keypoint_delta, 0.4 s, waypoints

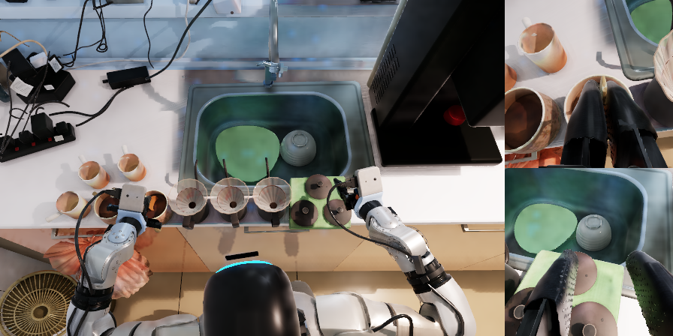R 207 703 308, -23 48 85, 97 1 25, 39. L -283 726 273, -1 60 80, 98 17 -12, 2. Camera 862, -3 90 44, 100 3 0

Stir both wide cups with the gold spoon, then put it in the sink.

R500500500496500499504500501 L499502499496500500505501499
